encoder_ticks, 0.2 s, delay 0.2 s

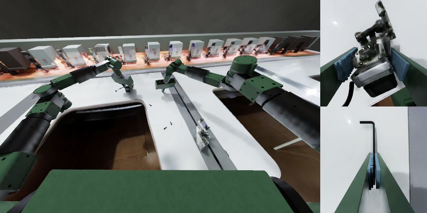R joints 2 101 -13 -31 88 60 31, 817 -26 793, 46 12 -88, 26 -97 0, 3. L joints -2 73 -3 -55 -83 75 -20, 822 284 812, 32 -11 -94, -32 -95 0, 56. Torso joints 547. Base. Head 0 46. Camera 138 -1 1283, 69 0 -72, 0 -100 0
2070,3201,1904,1695,3047,2727,2404,3,2026,2875,2016,1418,1106,2905,1819,56,547,0,0,2048,2048,2569

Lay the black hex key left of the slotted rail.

2065,3202,1902,1696,3045,2724,2404,0,2036,2874,2017,1416,1112,2894,1819,22,547,0,0,2048,2048,2567
